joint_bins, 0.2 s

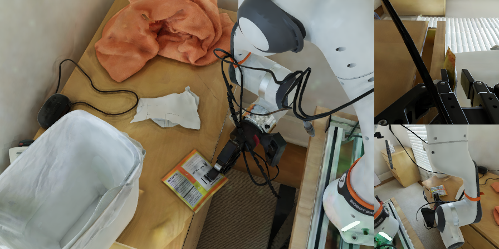R joints -19 48 -18 -139 80 83 -98, 340 26 12, 36 93 -9, 3 9 100, 24. Camera 275 439 991, 15 -47 -87, -95 -31 0

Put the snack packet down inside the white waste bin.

128 128 128 128 128 128 128 68
